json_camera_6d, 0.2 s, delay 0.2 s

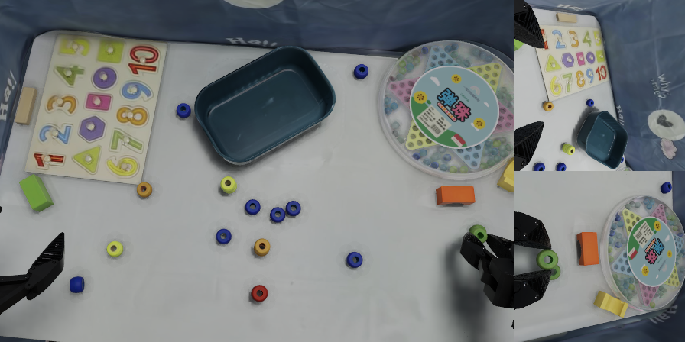R 382 116 814, 3 -34 94, 100 7 0, 27. L -308 65 661, 29 -58 76, 93 36 -8, 92. Camera 878, 0 -25 -97
{"right": {"position": [0.382, 0.116, 0.814], "rotation": [0.068, -0.938, -0.341, 0.997, 0.073, -0.004], "gripper": 0.027}, "left": {"position": [-0.308, 0.065, 0.661], "rotation": [0.232, -0.727, -0.647, 0.928, 0.364, -0.077], "gripper": 0.092}}

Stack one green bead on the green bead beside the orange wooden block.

{"right": {"position": [0.401, 0.129, 0.809], "rotation": [0.072, -0.941, -0.331, 0.996, 0.085, -0.025], "gripper": 0.017}, "left": {"position": [-0.308, 0.065, 0.661], "rotation": [0.232, -0.727, -0.647, 0.928, 0.364, -0.077], "gripper": 0.092}}
